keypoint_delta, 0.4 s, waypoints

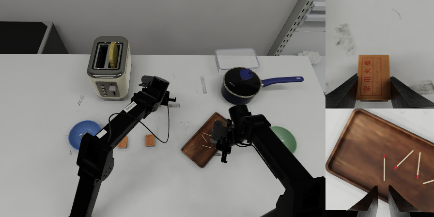R 216 853 325, -35 93 10, 29 1 96, 12. L -21 827 548, 10 73 68, 99 1 -16, 37. Camera 902, 0 87 50, 100 -1 0

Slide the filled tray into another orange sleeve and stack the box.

R500500500501501504498501496 L501503500516500497488500502
